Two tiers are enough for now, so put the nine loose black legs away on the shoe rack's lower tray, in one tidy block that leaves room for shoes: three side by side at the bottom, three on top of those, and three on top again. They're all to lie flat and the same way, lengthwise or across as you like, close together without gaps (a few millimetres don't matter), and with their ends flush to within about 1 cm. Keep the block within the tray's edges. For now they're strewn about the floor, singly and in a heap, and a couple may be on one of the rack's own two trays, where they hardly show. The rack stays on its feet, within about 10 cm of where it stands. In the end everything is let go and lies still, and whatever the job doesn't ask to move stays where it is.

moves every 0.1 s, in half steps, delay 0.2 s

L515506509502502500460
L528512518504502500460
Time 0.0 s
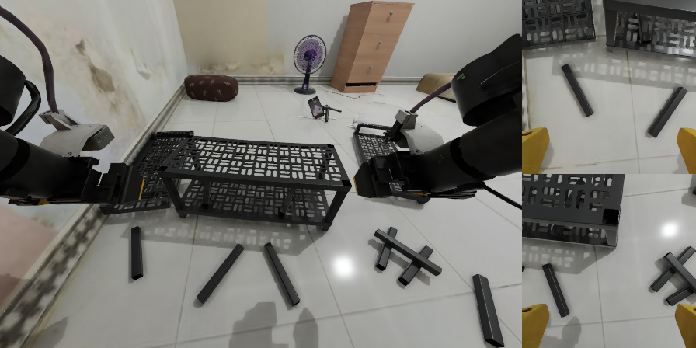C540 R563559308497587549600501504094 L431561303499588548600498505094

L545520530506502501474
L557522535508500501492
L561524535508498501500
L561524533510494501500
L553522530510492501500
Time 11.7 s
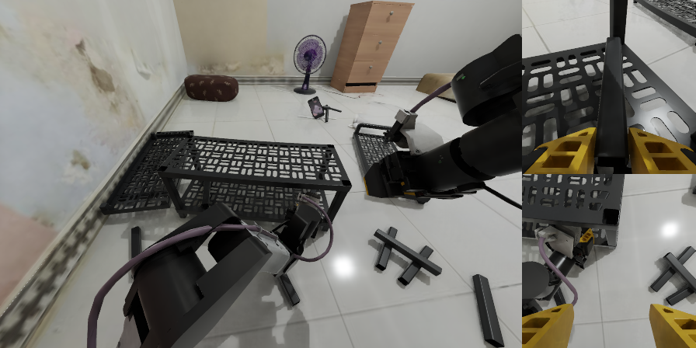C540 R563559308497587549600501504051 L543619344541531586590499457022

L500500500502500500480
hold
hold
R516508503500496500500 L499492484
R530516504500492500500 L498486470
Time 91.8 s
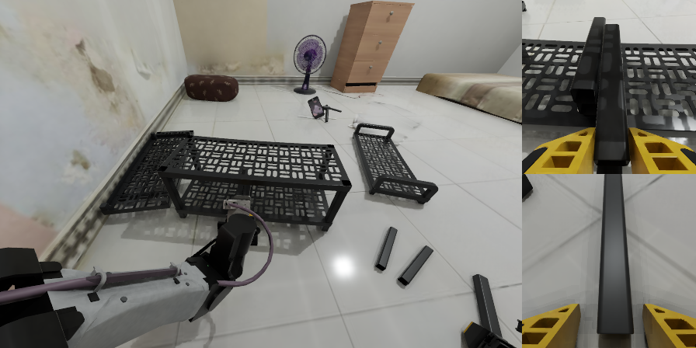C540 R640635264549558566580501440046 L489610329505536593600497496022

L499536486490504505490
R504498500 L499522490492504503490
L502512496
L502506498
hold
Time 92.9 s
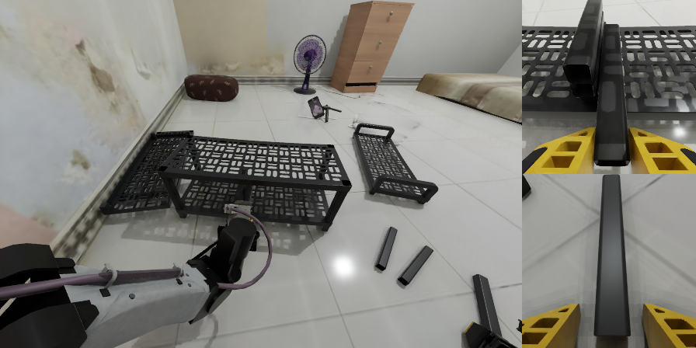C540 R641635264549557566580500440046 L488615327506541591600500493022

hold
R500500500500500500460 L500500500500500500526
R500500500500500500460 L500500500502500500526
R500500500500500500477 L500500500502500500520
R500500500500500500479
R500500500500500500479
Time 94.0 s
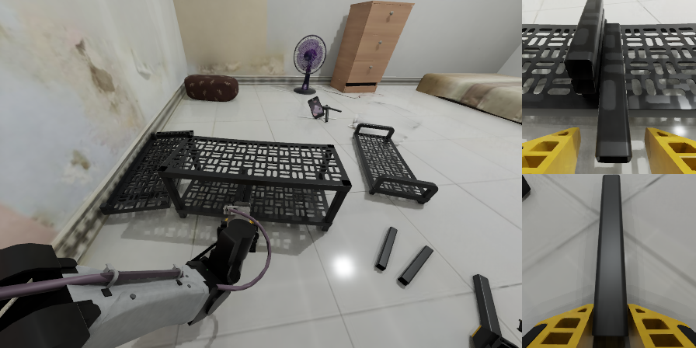C540 R641634264548558566580502440022 L487617325506543590600501493046

R473418538494498497490 L488444433505494494500
R463428543492498497490 L477450444503490494500
R459446541492500499490 L472458454503488494500
R447462537490502501490 L461464471501488494500
R435476534488504505490 L449470484498488494500
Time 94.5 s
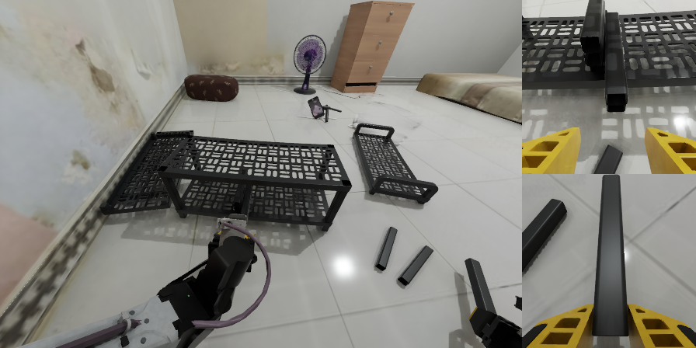C540 R634621273544562565583500444022 L485611312506545589600502492046

R422484533489504507490 L441474493496488494500
R445496517491506507490 L460480497498492494500
R443502511490508505490 L464486497497494492500
R431506512489506507490 L459490495494496495500
R413502517489504507490 L447488494492494495500
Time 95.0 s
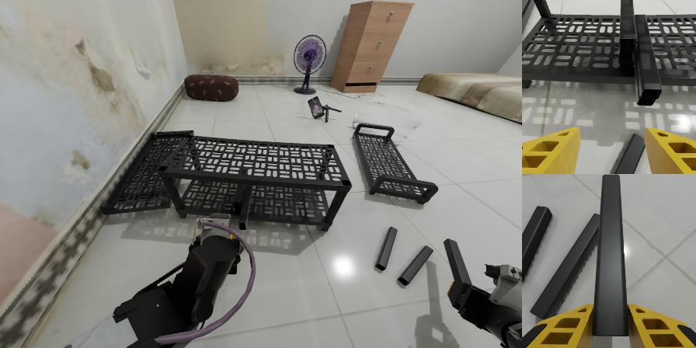C540 R623615281542566562584498446022 L476608310500548588600502499046

R442502507492506505490 L470486496496498494500
R444506501492508505490 L474486496496500494500
R432512500489508507490 L467488493494500495500
R414508507488504505490 L457482493494496495500
R446506498492508503490 L476478496
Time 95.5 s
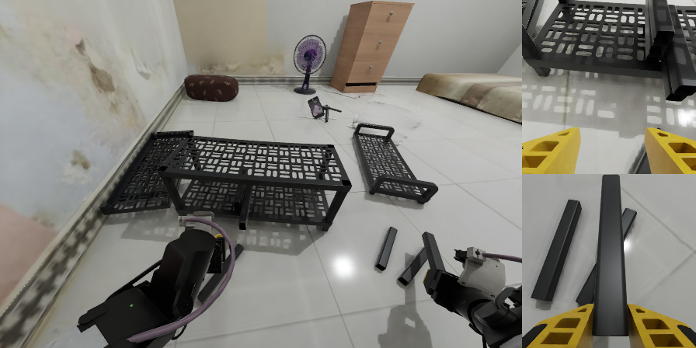C540 R608613287538570560586498449022 L465608308495555584600500506046

R449508492490510503490 L478476496498500496500
R437512491486508505490 L471474494496500496500
R422502498488504505490 L461468495496496494500
R455500494494508500490 L480460504503500494500
R461492491496510500490 L484454505505502494500
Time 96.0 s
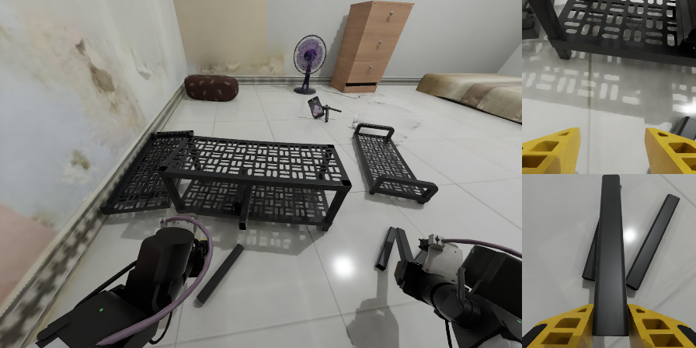C540 R591613290532575557589497454022 L455610305491563578599500511046

R451488492494508500490 L478454500502500496500
R438480497494502500490 L468454499500498496500
R440468499500504498490 L468450499502498496500
R440468497502504498490 L468452497502498496500
R445472494502506500490 L472454496502498496500
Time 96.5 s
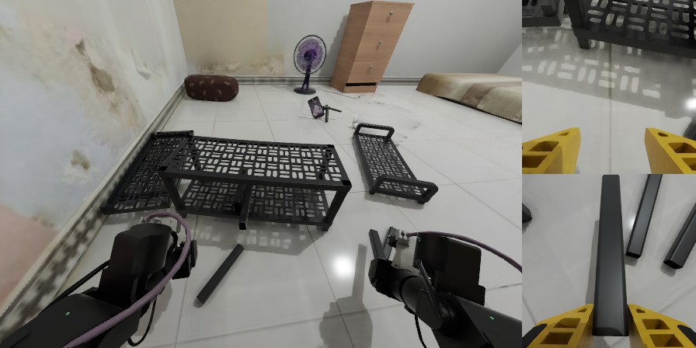C540 R577612290526581553592497460022 L448609302488567573599499516046

R447474490502506500490 L471452494504498498500
R443474489504506502490 L469452493502498498500
R453476490506506500490 L473454494
R451474492508506499490 L473454494504500498500
R447474492508504499490 L473456490502500498500
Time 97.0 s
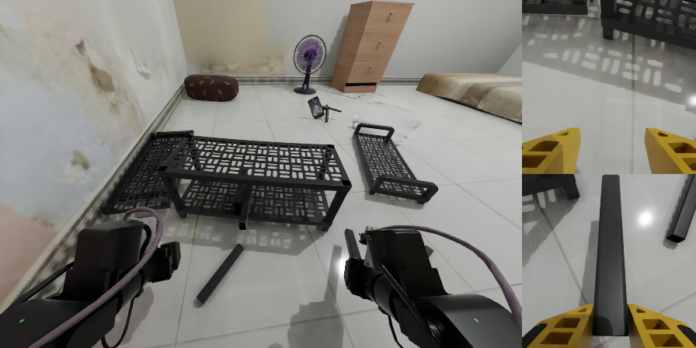C540 R560610289519583552595498469022 L439606298484572568597500523046

R453474496510504499490 L477456494
R454474506510506499490 L480456496506502500500
R451470514512506497490 L481458494504502500500
R444468521514504497490 L479458492504500500500
R444470529516506495490 L479456492504500500500
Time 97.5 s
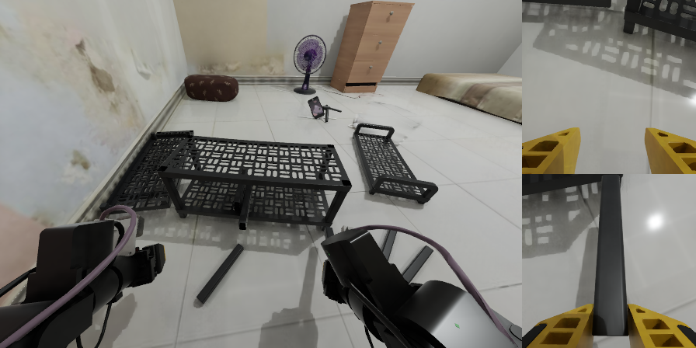C540 R545606288514582555597499477022 L432605294482576563596499528046

R445470535518506495490 L479456492506500500500
R441468543522506496490 L479456494506500501500
R465470533520506498490 L490460499506502501500
R467474535520504498490 L490460499506502501500
R459476540520502496490 L486460495506502501500
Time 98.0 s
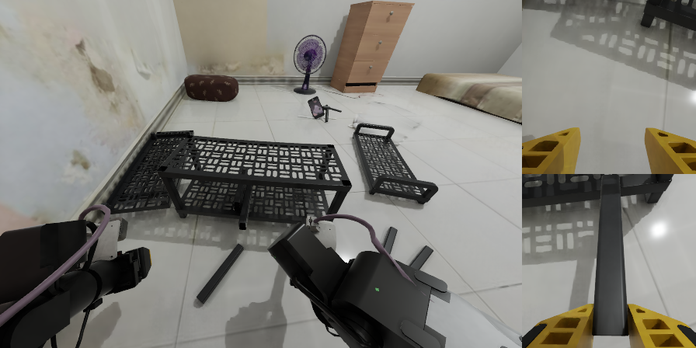C540 R530604294513579559598498480022 L427604290481578559595499532046

R442476547522498494490 L481460492504500502500
R465480535516500495490 L490462499506502501500
R467480537518500495490 L490462501506502503500
R458480546520500496490 L488462497506502501500
R442480553522496494490 L483462491504500502500
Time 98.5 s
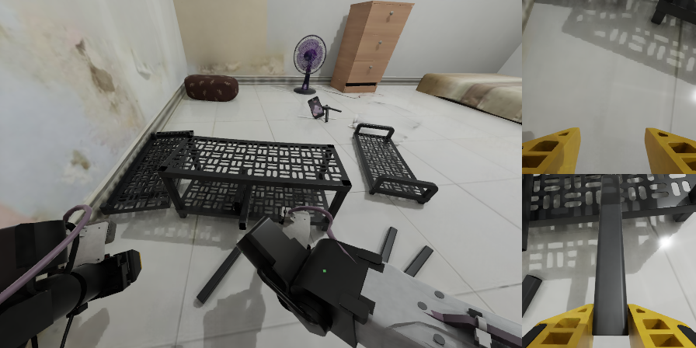C540 R519603300511575566599500483022 L424602287480579557594499534046

R444484553521494492490 L483460491504500504500
R446484555523494490490 L483460493504500504500
R462486547519494488490 L486462495506502503500
R468490545517496487490 L486464495506502503500
R473490542517496487490 L488466495504502502500
